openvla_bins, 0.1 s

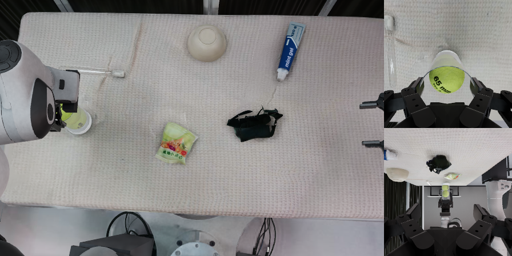R 417 -8 938, -94 5 34, -4 97 -24, 85. L -329 -48 984, 0 23 97, -1 97 -23, 71. Camera 1090, 0 -23 -97

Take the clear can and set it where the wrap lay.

128 128 128 128 128 128 255 128 128 128 128 128 128 93
